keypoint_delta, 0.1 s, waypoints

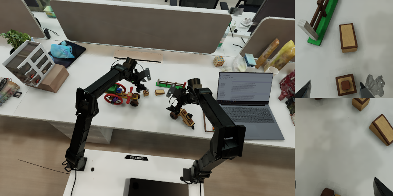R 155 776 446, -56 78 27, 44 0 90, 88. L 6 794 584, 64 75 14, 14 6 -99, 55. Camera 888, 2 85 52, 100 -2 0

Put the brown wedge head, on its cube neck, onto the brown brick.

R504501494500502495504501503 L555545491510493515501495505
